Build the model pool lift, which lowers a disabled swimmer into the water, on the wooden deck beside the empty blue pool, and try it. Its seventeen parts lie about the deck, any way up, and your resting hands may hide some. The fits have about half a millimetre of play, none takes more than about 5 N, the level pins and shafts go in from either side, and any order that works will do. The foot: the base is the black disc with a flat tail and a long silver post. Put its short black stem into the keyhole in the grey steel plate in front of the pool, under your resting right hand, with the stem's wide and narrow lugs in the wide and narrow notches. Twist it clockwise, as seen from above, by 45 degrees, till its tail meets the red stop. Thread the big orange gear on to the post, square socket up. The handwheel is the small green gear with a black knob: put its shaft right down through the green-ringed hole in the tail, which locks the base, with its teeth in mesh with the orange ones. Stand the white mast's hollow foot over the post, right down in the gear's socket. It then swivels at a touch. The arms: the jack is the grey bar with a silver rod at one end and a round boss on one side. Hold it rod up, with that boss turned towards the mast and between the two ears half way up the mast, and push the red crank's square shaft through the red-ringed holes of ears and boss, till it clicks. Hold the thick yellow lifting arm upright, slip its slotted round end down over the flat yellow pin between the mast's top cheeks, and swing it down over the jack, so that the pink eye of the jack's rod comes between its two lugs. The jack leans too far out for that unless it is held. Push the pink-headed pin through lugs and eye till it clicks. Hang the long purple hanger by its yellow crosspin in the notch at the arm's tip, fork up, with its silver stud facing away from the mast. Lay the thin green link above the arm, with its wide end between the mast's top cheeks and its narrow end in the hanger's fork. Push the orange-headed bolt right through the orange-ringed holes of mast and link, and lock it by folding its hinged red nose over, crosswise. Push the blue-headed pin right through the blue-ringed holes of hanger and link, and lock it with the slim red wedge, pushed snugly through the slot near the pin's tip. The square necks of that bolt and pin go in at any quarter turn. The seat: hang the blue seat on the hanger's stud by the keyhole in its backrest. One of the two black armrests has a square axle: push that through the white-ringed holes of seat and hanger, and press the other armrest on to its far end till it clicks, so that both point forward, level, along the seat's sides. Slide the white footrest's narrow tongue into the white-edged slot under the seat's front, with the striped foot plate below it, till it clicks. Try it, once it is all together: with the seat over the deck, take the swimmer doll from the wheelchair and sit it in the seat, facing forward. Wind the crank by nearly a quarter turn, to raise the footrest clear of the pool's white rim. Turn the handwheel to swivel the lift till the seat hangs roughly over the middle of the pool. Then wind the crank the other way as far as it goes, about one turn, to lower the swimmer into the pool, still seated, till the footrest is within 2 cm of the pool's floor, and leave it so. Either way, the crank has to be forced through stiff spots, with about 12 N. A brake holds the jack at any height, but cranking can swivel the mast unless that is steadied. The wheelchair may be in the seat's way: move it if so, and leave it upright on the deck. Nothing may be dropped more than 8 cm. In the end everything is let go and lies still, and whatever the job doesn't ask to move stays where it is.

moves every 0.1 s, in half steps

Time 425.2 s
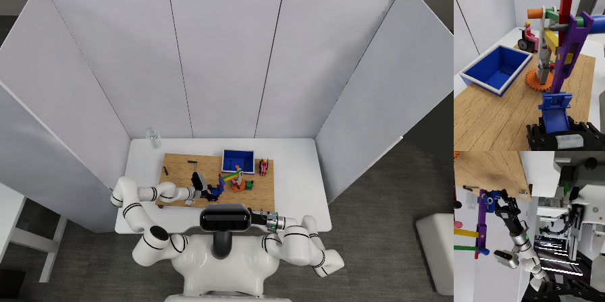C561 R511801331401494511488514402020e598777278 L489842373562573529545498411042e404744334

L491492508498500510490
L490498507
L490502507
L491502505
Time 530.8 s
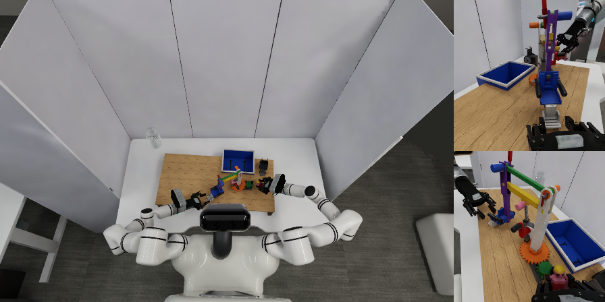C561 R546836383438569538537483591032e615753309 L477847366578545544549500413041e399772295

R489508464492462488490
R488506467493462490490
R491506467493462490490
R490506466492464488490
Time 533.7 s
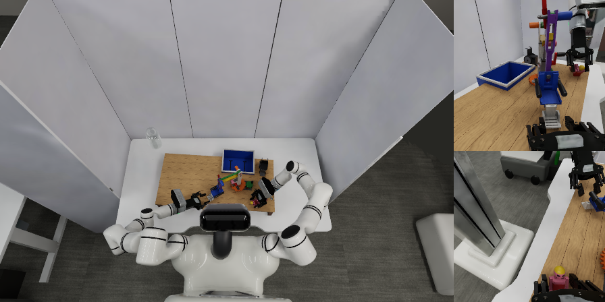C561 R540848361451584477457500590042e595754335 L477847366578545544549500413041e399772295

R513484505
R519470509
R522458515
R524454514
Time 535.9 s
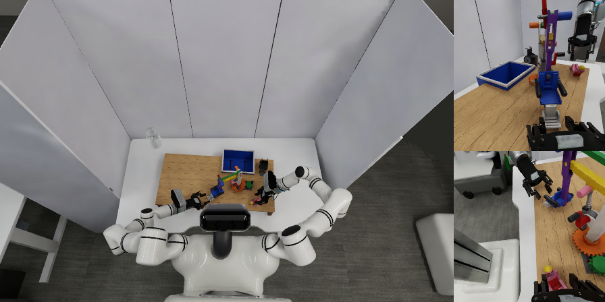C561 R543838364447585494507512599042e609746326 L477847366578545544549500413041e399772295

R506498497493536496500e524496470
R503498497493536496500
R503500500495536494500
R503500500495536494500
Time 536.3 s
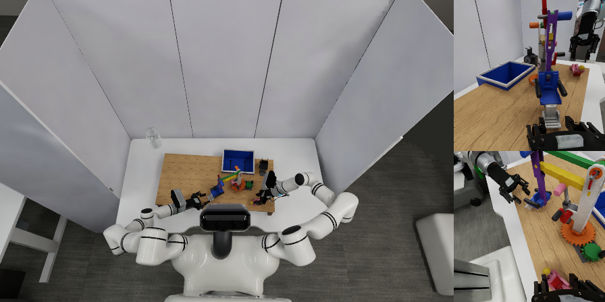C561 R542837363449586503534517593042e613743321 L477847366578545544549500413041e399772295

R503498500493536496500
R503498500493536496500
R503498500496536496500
R500496500496534496500e507488493
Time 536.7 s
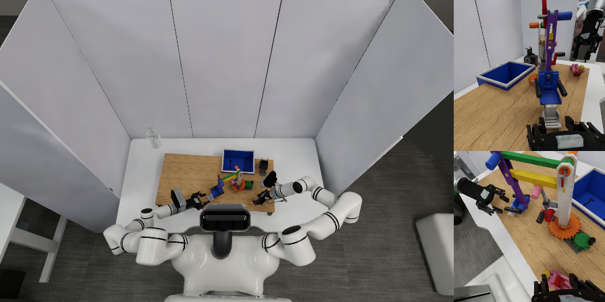C561 R542837363454588512559521578042e614739320 L477847366578545544549500413041e399772295

R499496501495532494500e503492497
R500498500493534496500
R499498501496534496500
R499498501496534496500
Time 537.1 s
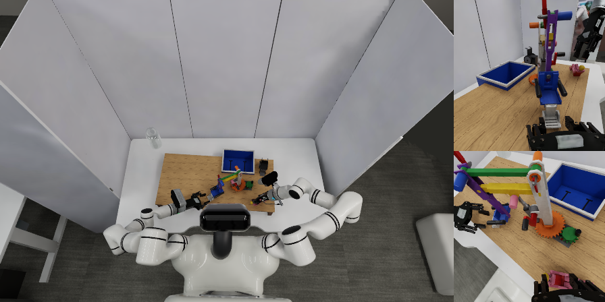C561 R542836363461590519579523557042e614739320 L477847366578545544549500413041e399772295

R497500497495532494500
R496500498493532496500
R493500498494532497500
R496502498494534497500
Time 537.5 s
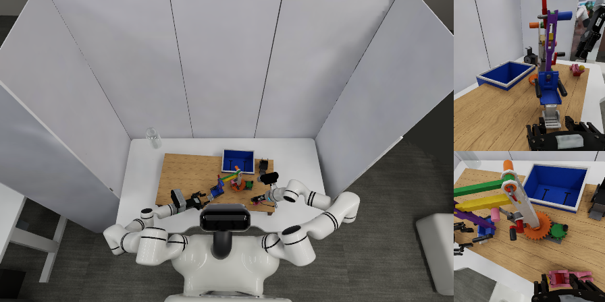C561 R542836363469592523592522533042e613742321 L477847366578545544549500413041e399772295

R496504496493534496500
R494504497492534497500
R490504498492534497500
R493504498493536496500
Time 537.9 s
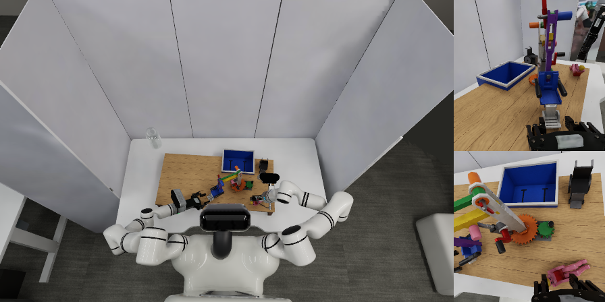C561 R542837363479595525598521504042e609748324 L477847366578545544549500413041e399772295

R492504497494534497500
R492504497494534497500
R492506497492534497500
R490504498492534497500
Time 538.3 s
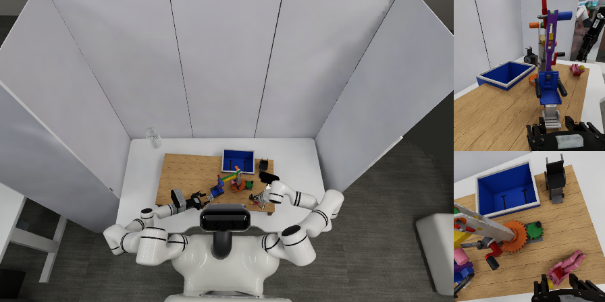C561 R542838362488596524596518477042e602754328 L477847366578545544549500413041e399772295

R493506498492536497500
R493506498493534496500
R493506498493536496500
R493506498492536497500
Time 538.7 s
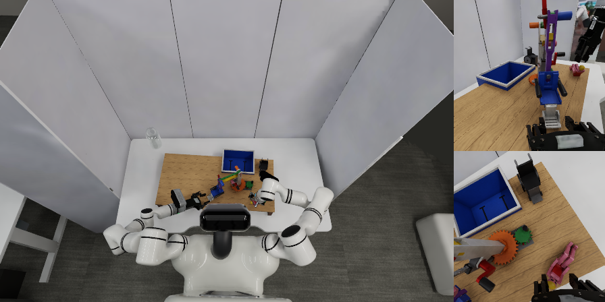C561 R541839362497598521586513451042e595758333 L477847366578545544549500413041e399772295

R493506498492536497500
R493506496492536497500
R493506496492536497500
R493506496492536497500
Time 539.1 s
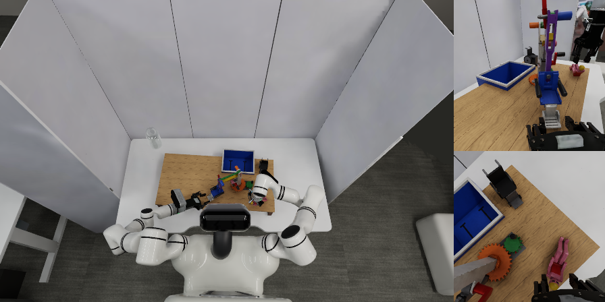C561 R541840362504599515569508428042e587761336 L477847366578545544549500413041e399772295

R493506496492536497500
R493506496492536497500
R493506496492536497500
R493506496492536497500
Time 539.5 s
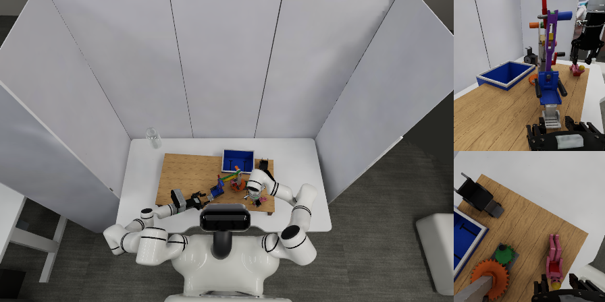C561 R540841361510599508547502412042e581763338 L477847366578545544549500413041e399772295

R496504496494520497500
R497502497
hold
hold
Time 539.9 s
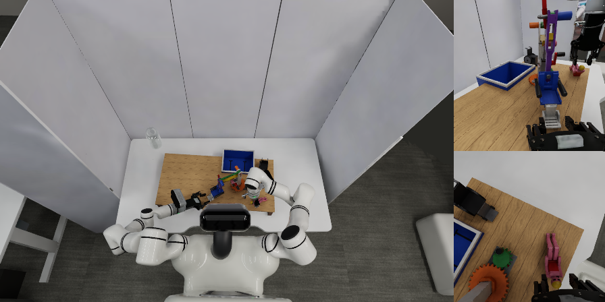C561 R540841361511599505543500410042e579764338 L477847366578545544549500413041e399772295

hold
R500518500500504500500
R501530501501506501500
R501530501500506503500
R503524500
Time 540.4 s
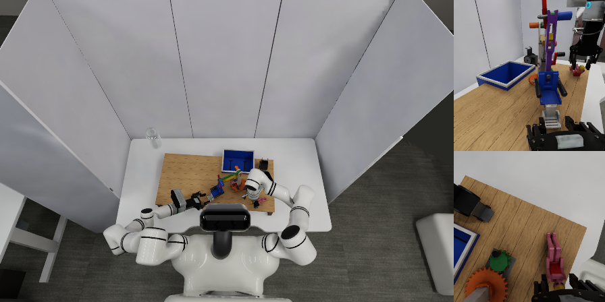C561 R540845361510599505540501408042e579765337 L477847366578545544549500413041e399772295

R503522500
R503518500
R501514501
R501510501
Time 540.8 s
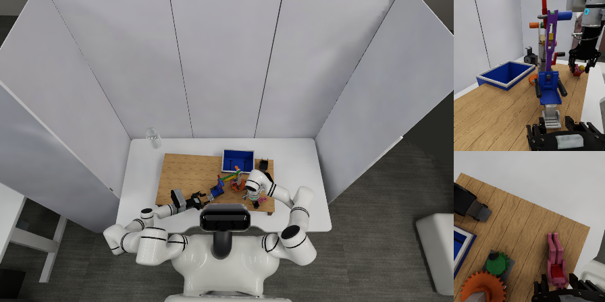C561 R540848361510599505540501408042e579766336 L477847366578545544549500413041e399772295

R500510500
R501512501
R503514500
R503510500
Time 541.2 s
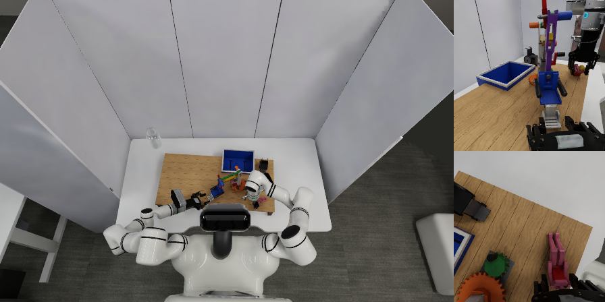C561 R540850362510599505539501408042e579767335 L477847366578545544549500413041e399772295

R500504500500500500490
R500502500501500499490
R500502500501500499461
R500502500500500500466
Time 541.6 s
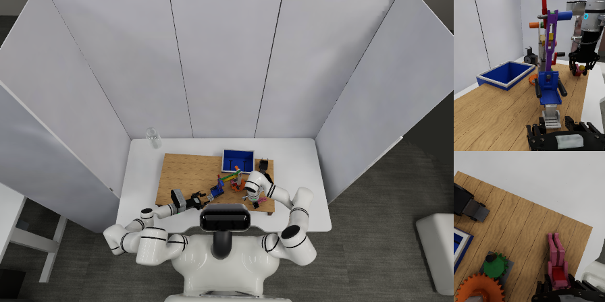C561 R540851361511599505539501408032e579767335 L477847366578545544549500413041e399772295

R500500500501500501468
R500500500501500501469
R500502500500500500469
hold
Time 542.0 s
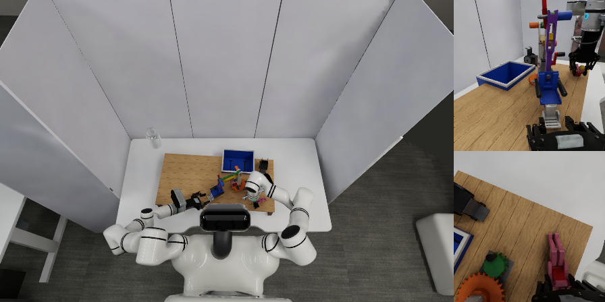C561 R540851361510599505539501408032e579767335 L477847366578545544549500413041e399772295

hold
hold
hold
R503472500500496500490
R504444502500492500490
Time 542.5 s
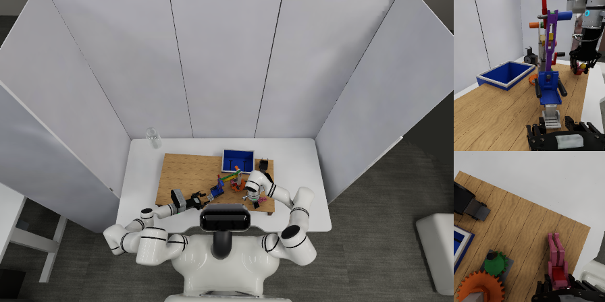C561 R540847361510599505541501409032e580766336 L477847366578545544549500413041e399772295

R508454506501478499490
R514480506501466499490
R514494503500462500490
R515498502500464500490
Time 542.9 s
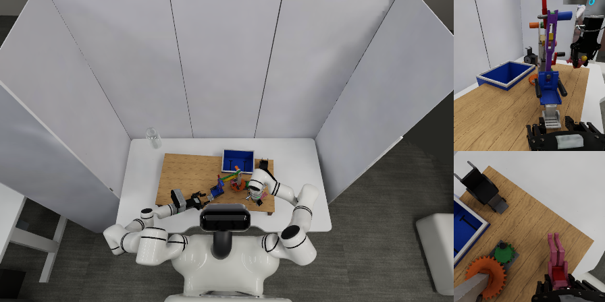C561 R542843362509599508562501422032e584762337 L477847366578545544549500413041e399772295

R515500502500464500490
R515500502501464501490
R515498502501464501490
R515500502500464500490
